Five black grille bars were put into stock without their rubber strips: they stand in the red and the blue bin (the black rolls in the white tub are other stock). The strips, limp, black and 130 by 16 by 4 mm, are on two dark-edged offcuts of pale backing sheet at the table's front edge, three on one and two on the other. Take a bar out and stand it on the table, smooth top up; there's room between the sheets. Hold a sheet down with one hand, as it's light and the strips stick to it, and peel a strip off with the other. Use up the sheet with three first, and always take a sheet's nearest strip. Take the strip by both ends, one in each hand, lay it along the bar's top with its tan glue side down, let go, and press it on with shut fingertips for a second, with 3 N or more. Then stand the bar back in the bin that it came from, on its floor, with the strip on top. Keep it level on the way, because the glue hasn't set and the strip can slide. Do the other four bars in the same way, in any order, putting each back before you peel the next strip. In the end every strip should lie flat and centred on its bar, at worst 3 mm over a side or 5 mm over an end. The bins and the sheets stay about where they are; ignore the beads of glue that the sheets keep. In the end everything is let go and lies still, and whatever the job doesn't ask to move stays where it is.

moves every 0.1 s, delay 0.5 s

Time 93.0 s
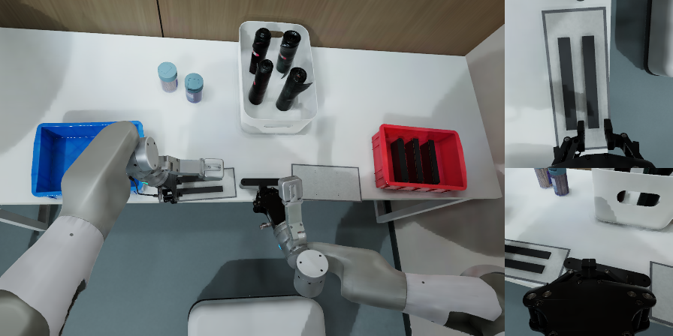C571 R527703305472550582405499468000e620642236 L482712301526597503512500401024e449609232

R501514503
R499505500
hold
hold
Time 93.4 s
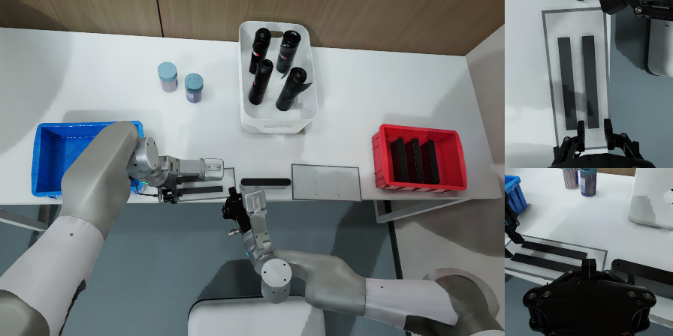C571 R514708303468547582407500464000e608646234 L482712301526597503512500401024e449609232

hold
hold
hold
hold
